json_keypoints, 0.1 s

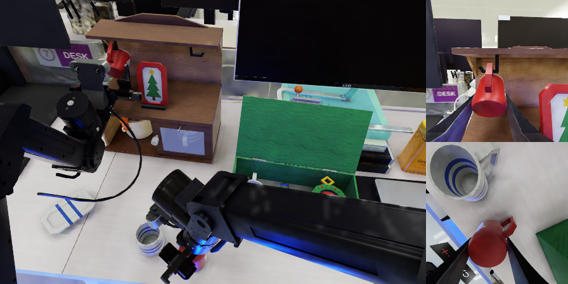R 216 63 47, 14 22 -97, 85 -53 0, 54. L 568 302 213, 96 -5 26, -5 -100 0, 54. Camera -17 -6 607, 68 8 -72, 12 -99 0
{"right": {"points": [199.9, 36.0, 163.2, 184.9, 81.9, 47.4, 247.7, 43.1, 47.3]}, "left": {"points": [451.8, 308.1, 181.6, 565.7, 265.4, 212.9, 569.4, 338.9, 213.0]}}

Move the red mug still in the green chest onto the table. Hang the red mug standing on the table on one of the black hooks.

{"right": {"points": [200.2, 36.3, 163.5, 188.5, 80.0, 47.5, 244.5, 45.3, 47.5]}, "left": {"points": [451.9, 308.0, 181.4, 565.9, 269.4, 212.5, 569.2, 334.9, 212.6]}}
